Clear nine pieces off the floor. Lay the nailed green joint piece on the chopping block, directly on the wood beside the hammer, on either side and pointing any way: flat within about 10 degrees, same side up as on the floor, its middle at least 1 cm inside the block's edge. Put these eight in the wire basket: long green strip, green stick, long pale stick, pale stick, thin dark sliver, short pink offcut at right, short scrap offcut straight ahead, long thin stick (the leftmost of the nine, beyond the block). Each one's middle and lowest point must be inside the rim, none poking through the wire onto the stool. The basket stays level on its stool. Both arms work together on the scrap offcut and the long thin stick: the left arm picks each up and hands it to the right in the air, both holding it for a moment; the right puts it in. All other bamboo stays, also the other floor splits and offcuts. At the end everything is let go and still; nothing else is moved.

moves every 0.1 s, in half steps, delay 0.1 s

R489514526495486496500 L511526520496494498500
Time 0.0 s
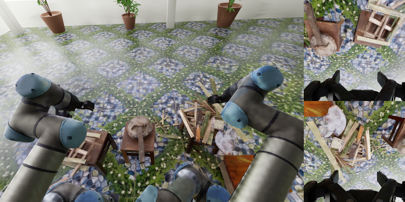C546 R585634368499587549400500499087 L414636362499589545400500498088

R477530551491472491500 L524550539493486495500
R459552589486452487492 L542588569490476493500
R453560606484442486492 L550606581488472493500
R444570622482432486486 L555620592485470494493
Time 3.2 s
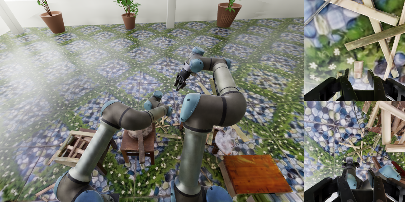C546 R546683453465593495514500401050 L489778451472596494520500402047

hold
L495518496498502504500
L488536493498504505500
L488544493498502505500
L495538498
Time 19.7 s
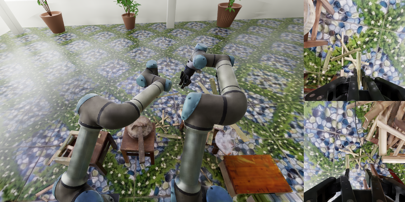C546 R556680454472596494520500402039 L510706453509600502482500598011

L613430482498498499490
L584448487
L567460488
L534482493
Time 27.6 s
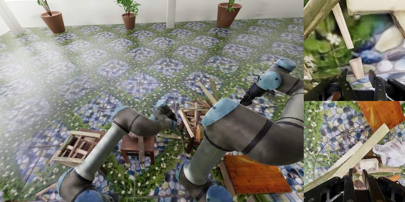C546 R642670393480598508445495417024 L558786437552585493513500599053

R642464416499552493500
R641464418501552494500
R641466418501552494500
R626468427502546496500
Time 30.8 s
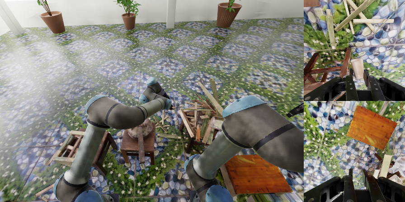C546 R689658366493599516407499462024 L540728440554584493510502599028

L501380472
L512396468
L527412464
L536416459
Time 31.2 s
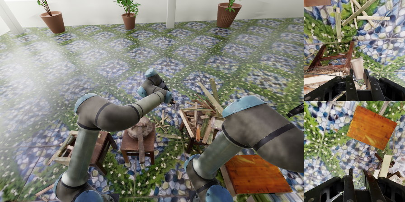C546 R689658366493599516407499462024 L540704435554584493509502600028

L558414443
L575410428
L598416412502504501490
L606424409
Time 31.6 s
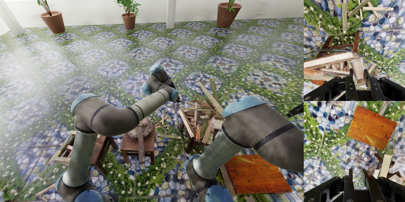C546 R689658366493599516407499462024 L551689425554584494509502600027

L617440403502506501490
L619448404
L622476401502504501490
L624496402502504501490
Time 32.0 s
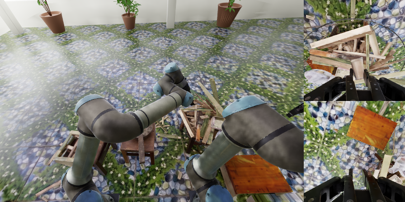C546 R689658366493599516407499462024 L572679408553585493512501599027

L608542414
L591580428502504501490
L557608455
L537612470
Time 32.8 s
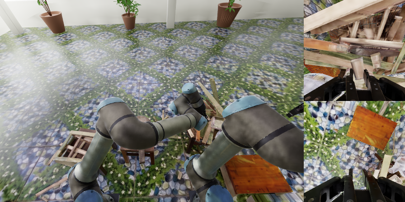C546 R689658366493599516407499462024 L594703391552585493514500599027

L498524499500500500515
L500510500500500500515
L500500500500500500515
L500500500500500500508
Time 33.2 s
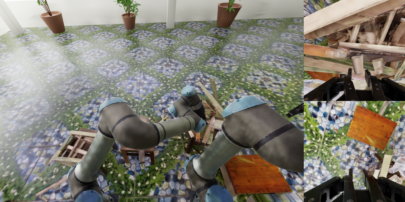C546 R689658366493599516407499462024 L594708391552585493514500599038

hold
hold
L491468500
L481438503
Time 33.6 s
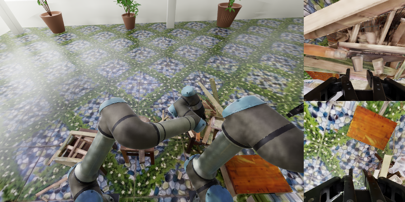C546 R689658366493599516407499462024 L593707391552585493514500599043

L452404516501504503500
L428398529505506504500
L392422551509514509500
L374450562510516511500
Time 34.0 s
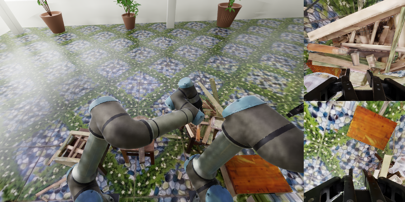C546 R689658366493599516407499462024 L584693394550586492517499599043

L361490577513520515500
L363508577513522515500
L367534579513524515500
L368548577513524515500
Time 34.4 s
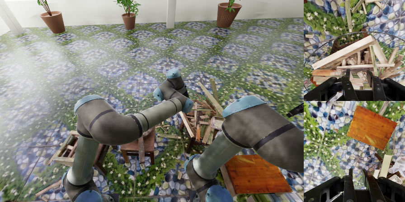C546 R689658366493599516407499462024 L560691407542591493529493595043

L382564575511522516500
L393576569511522516500
L408594564509524515500
L415604563511524516500
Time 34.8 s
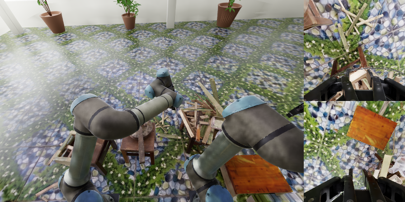C546 R689658366493599516407499462024 L542701418533594494542491590043

L425620561508526517500
L430626561508526517500
L437634559508528517500
L439638558508528517500
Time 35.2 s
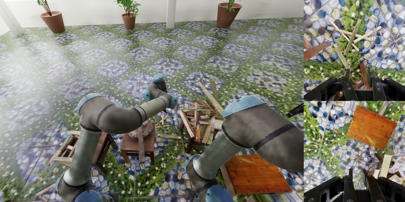C546 R689658366493599516407499462024 L526724431522598495558491581043

L445640556507528518500
L446640557505528518500
L450640554505528518500
L452640553503526517500
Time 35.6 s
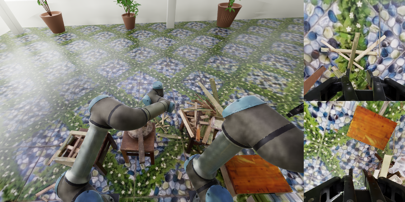C546 R689658366493599516407499462024 L517749441510599497572495569043

L457626547502524516500
L462612542501522513500
L471584531501516512500
L477568523500512509500
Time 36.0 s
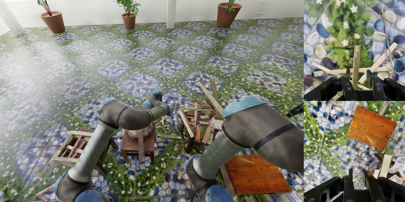C546 R689658366493599516407499462024 L509771449500600497582501557043

L490534513500506504500
L495516507
hold
hold
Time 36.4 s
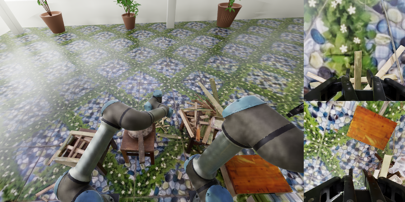C546 R689658366493599516407499462024 L507777451497600498584504554043

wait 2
L500520496
L503540493500498500500
L503548493
L506542492
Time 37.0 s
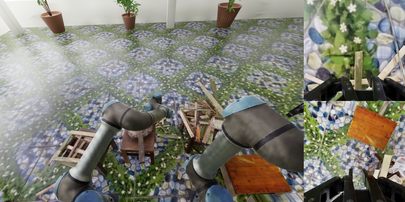C546 R689658366493599516407499462024 L507781451497600498584504554043

L504528495
L504522495
L503514497
L503510497
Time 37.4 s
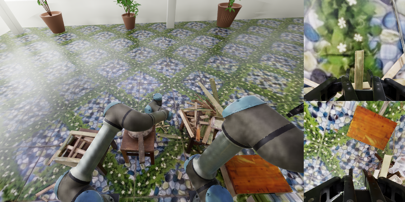C546 R689658366493599516407499462024 L508786450497600498584504555043

L503506499
hold
hold
hold
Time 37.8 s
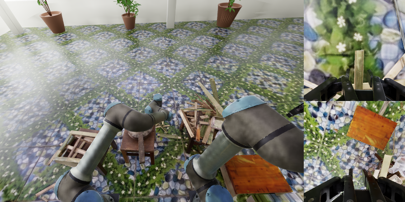C546 R689658366493599516407499462024 L508787450497600498584504555043

hold
L501498498500500500460
L501498498500500500460
L500500500500500500460
L501498503500500500476
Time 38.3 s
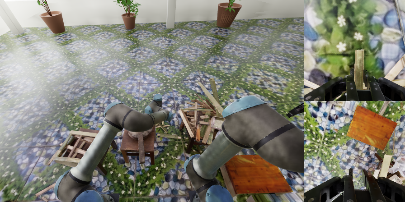C546 R689658366493599516407499462024 L508788449497600497584504555023

L501498503500500500480
L498500499500500500480
L498500499500500500480
hold
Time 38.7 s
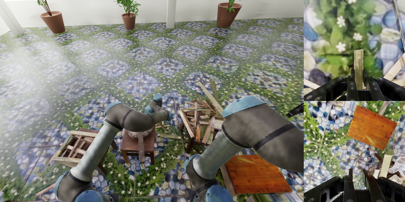C546 R689658366493599516407499462024 L508788450497600498584504555021

hold
hold
hold
L500466500
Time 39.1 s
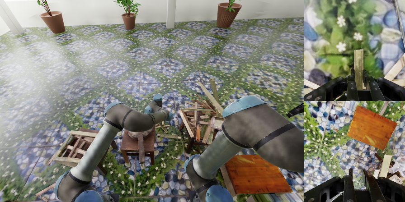C546 R689658366493599516407499462024 L508787450497600498584504555021

L500434500
L502392490498504499490
L505378483496508498490
L511360465495514496490
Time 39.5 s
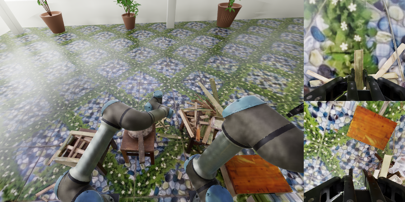C546 R689658366493599516407499462024 L508775449497600497584504554021

L517354457493518495490
L521352443492522494490
L524352441490524493490
L529358434491524491490
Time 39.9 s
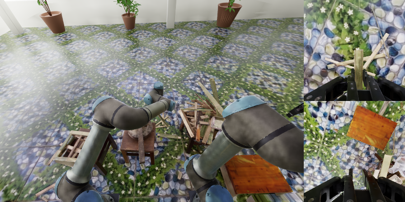C546 R689658366493599516407499462024 L511748441500600493590503544021

L532358433492522492490
L539364427492516494490
L544364425492510494490
L555372424493498497490
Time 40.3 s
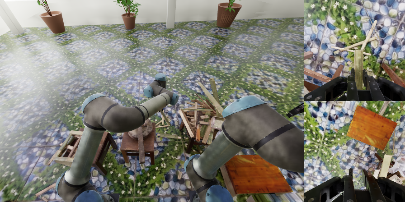C546 R689658366493599516407499462024 L516726431503599488594501533021

L565372426496488498490
L584388423498464504490
L597400423499448506490
L613422423502426510490
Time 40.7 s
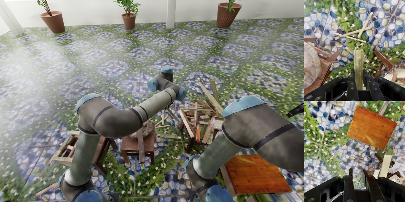C546 R689658366493599516407499462024 L529701416505599485590502543021

L617436427505418513490
L618458432509410515490
L615470437509412515490
L614494441510412511490
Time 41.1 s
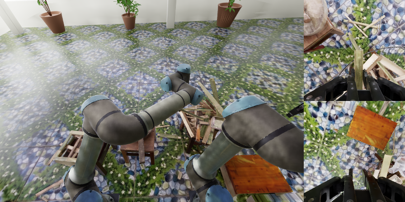C546 R689658366493599516407499462024 L550690403503600491557506582021

L612508444511412509490
L595544454510424507490
L578564462508436506490
L544578480504466502490
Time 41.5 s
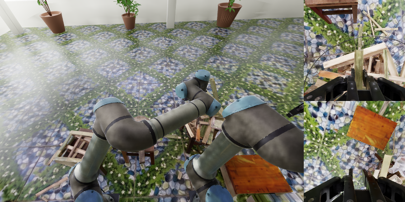C546 R689658366493599516407499462024 L568693394501600499509501600021

L521576487501484503490
L501562498
L501552498
L500530500500500500515
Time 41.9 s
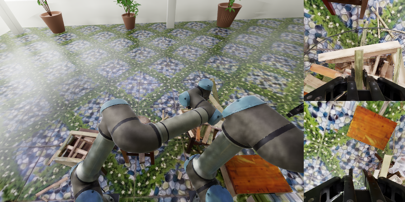C546 R689658366493599516407499462024 L572704392500600500497500600021

L500516500500500500515
L500506500500500500515
L500502500500500500507
hold
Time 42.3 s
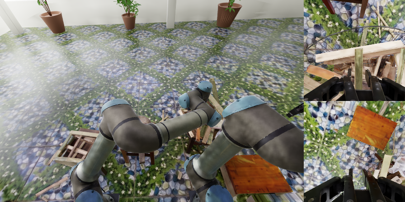C546 R689658366493599516407499462024 L572707392500600500497500600036

hold
hold
hold
hold
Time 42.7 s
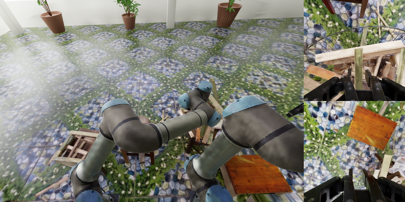C546 R689658366493599516407499462024 L572707392500600500497500600036

L500468500
L500432500
L484402517500488500500
L468400534501478498500
L434432569501454498500
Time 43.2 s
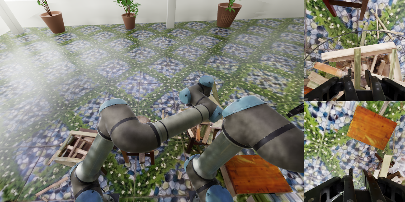C546 R689658366493599516407499462024 L571696393500600500494500600036

L414460591501440498500
L394504611501426498500
L393526613501424498500
L398554612499424497494
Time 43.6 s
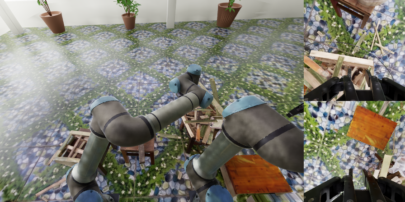C546 R689658366493599516407499462024 L556690409501600500458500591036

L403566610498424499494
L414574600498430499493
L425578591500434500500
L434590589503432499500
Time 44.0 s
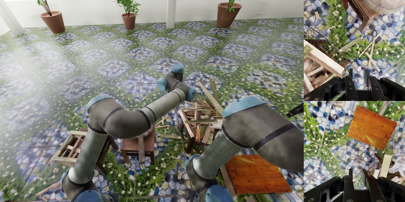C546 R689658366493599516407499462024 L539702428502600500422501563029

L435604594502428501500
L436618594502424501500
L441622594500424500500
L447626590503422499495
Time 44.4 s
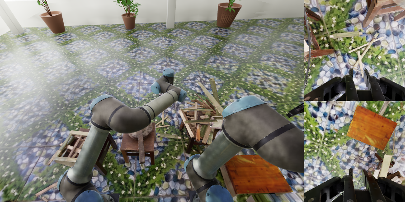C546 R689658366493599516407499462024 L527721445501600502403501523028

L449628591503424499495
L452632588504424502495
L454634589504424502500
L458636584505424502500
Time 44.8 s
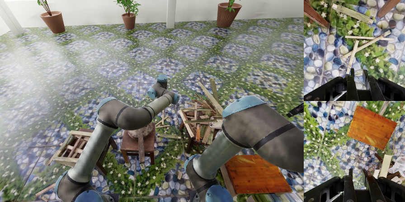C546 R689658366493599516407499462024 L518744461500600504403501475023

L458636584506426501500
L467622575508434501500
L470610568507440503500
L481584548505456502500
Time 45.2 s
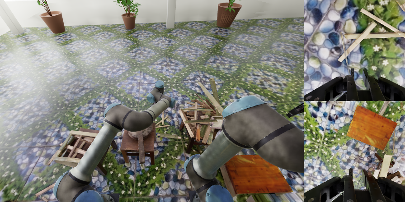C546 R689658366493599516407499462024 L512767475497600507423502436023

L483568538504464502500
L492536518502482501500
L494516508502492501500
hold
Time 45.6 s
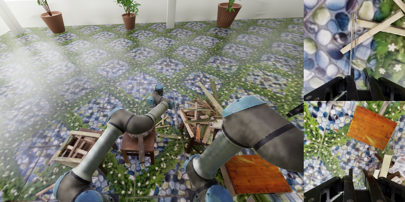C546 R689658366493599516407499462024 L509778481494599509437503422023

hold
L501492503
L501494503
L501494503
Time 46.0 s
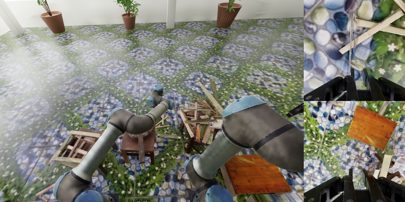C546 R689658366493599516407499462024 L509778481494599509437503422023

hold
hold
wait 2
L512518507504506506500
L523538512508512512500
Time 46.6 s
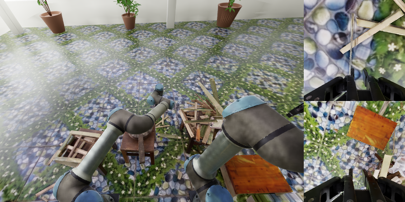C546 R689658366493599516407499462024 L509778481494599509437503422023

L530550511506512511500
L524548504502506505500
L516534503
L513528499
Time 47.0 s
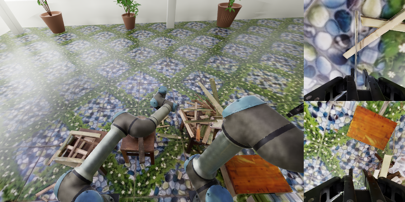C546 R689658366493599516407499462024 L514784483490599513433503426023

L509518500
L507516499
L503510497
L502508496
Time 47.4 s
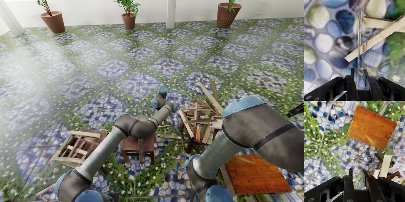C546 R689658366493599516407499462024 L515787484490599513433503426023

L502506496
hold
hold
L501504498
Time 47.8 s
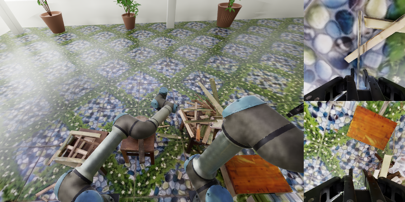C546 R689658366493599516407499462024 L515787484490599513433503426023

L501504498
hold
hold
hold
L500500500500500500477
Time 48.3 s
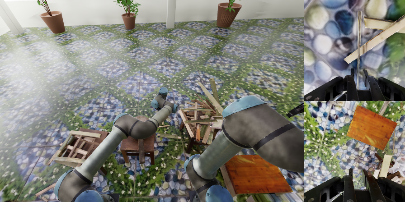C546 R689658366493599516407499462024 L515787483490599513433502426023

L500500500500500500477
L500500500500500500479
L500500500500500500495
L500500500500500500495
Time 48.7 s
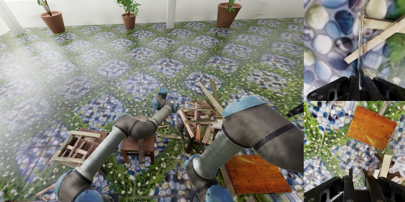C546 R689658366493599516407499462024 L515787483490599513433502426005

L500500500500500500495
L485474495
L471448492
L462418488500504500495
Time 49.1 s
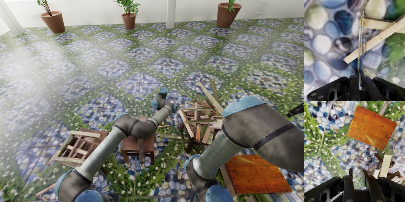C546 R689658366493599516407499462024 L514786483489599512433502426005

L466408487500508500495
L476396476498516499495
L484386471496522498495
L505370459495536498495
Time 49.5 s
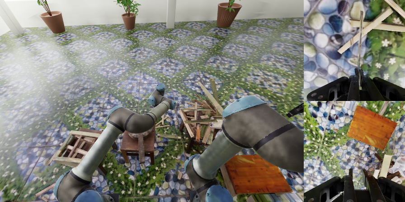C546 R689658366493599516407499462024 L509770479490599512428501431005

L520360450495546498495
L541356437494558499495
L553360434494560499495
L568368430494566499495
